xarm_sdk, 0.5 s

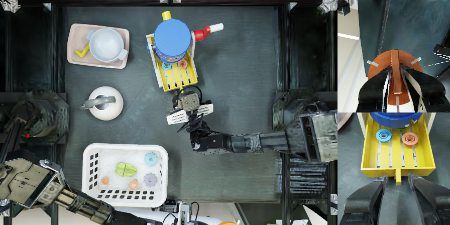R 88 -37 71, 79 22 -57, 26 -97 -1, 32. L -293 -115 316, 2 -96 29, 96 -6 -26, 12. Camera 8 16 870, 1 -1 -100, 0 -100 1
right.set_servo_cartesian([88.4, -37.2, 70.5, -179.1, -55.0, 14.3])
right.set_gripper_position(457)
left.set_servo_cartesian([-293.2, -115.1, 315.8, -41.8, 67.1, -133.0])
left.set_gripper_position(168)

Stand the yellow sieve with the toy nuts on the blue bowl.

right.set_servo_cartesian([87.9, -39.9, 62.6, -180.8, -54.8, 16.2])
right.set_gripper_position(451)
left.set_gripper_position(0)
